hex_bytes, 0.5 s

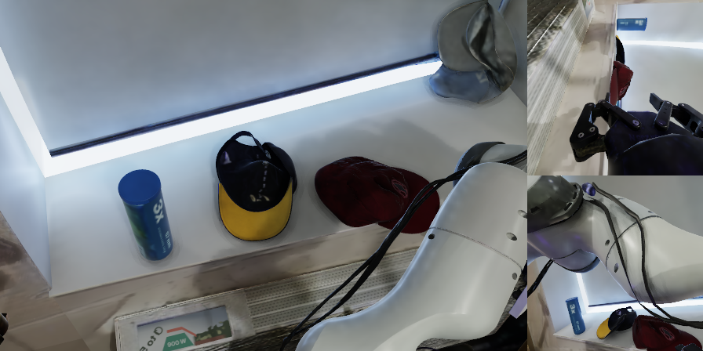R 411 920 624, -87 6 49, -5 -100 3, 86. Camera 970, 0 77 64, 100 -1 0

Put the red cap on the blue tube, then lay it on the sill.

done
